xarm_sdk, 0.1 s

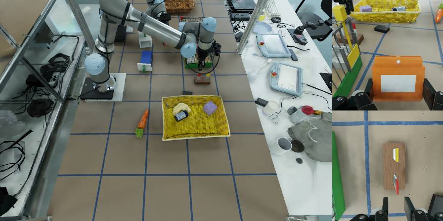R 651 -305 138, 1 -3 -100, 1 -100 3, 26. L 438 -49 130, 21 -86 -47, -97 -23 -2, 66. Camera 428 -1120 979, 0 50 -87, 100 0 0
right.set_servo_cartesian([651.5, -304.6, 138.1, 178.3, -0.8, 0.4])
right.set_gripper_position(254)
left.set_servo_cartesian([438.5, -48.5, 129.9, -177.9, -61.9, -78.6])
left.set_gripper_position(644)

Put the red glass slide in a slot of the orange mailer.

right.set_servo_cartesian([655.0, -306.7, 138.3, 178.3, -0.8, -0.3])
right.set_gripper_position(252)
left.set_servo_cartesian([432.9, -73.2, 131.9, -180.5, -65.2, -74.9])
left.set_gripper_position(252)
